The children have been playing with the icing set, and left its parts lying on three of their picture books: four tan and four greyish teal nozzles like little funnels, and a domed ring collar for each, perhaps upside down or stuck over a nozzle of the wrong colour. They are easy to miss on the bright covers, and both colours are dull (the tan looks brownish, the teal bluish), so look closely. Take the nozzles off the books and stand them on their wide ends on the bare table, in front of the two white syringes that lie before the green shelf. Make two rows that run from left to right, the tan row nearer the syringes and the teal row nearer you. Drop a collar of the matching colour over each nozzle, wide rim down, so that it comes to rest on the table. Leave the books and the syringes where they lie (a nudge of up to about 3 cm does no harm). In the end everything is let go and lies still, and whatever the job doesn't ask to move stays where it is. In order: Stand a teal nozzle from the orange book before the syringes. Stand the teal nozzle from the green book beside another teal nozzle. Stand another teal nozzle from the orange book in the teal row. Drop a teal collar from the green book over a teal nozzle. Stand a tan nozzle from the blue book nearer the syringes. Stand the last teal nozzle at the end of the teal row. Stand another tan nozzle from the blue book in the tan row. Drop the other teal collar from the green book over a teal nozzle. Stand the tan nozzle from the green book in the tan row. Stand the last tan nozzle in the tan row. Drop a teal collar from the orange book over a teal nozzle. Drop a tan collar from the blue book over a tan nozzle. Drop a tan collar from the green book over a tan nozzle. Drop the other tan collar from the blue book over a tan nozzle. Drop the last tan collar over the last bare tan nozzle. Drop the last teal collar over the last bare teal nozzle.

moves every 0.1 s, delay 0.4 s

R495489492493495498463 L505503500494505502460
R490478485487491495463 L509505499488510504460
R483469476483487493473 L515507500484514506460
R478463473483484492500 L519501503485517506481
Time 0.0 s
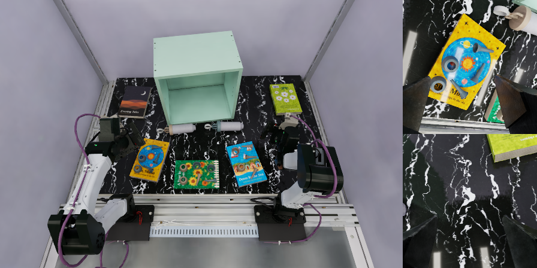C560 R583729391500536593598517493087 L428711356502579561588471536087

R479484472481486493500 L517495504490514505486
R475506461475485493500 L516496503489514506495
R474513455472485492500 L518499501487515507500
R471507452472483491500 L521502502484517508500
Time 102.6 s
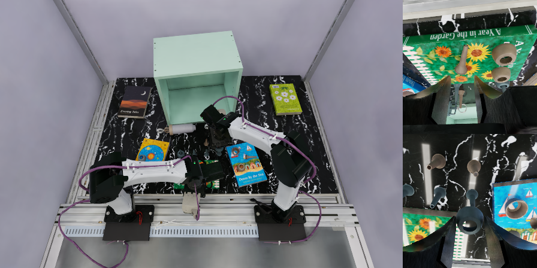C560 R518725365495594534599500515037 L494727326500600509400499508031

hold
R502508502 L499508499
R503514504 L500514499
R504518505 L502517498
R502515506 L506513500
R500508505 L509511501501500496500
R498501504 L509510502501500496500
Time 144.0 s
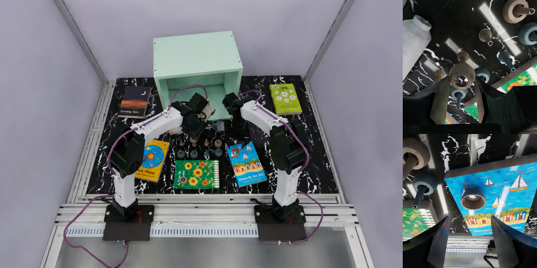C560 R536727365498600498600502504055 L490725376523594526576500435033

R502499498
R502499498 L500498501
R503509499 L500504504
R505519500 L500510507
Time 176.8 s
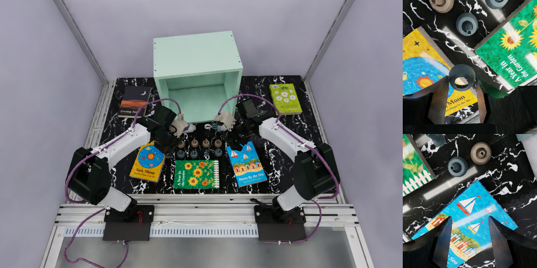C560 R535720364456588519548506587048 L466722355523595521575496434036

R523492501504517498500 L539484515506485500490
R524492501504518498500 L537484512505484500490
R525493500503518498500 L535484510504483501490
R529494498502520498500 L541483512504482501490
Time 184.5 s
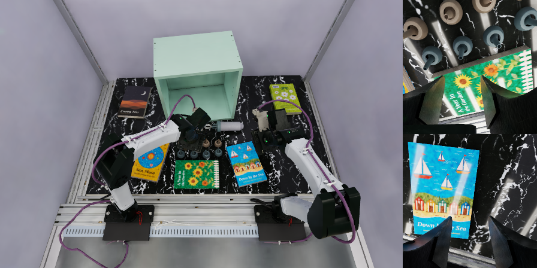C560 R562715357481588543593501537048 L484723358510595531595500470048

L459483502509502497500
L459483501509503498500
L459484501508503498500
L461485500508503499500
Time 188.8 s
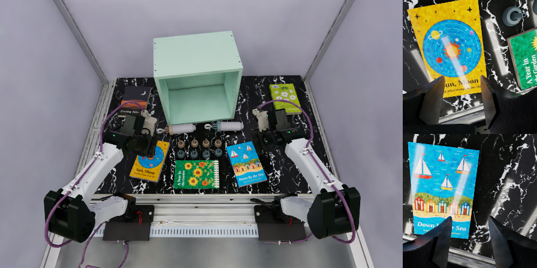C560 R562715357481588543593501537048 L442714352517588545594498467048

hold
hold
hold
hold
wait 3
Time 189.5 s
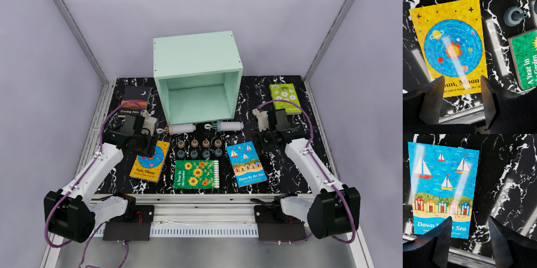C560 R562715357481588543593501537048 L442714352516588545595499467048

hold
hold
hold
hold
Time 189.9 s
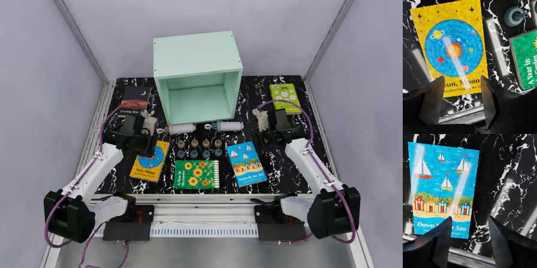C560 R562715357481588543593501537048 L442714352516588545595500468048

done
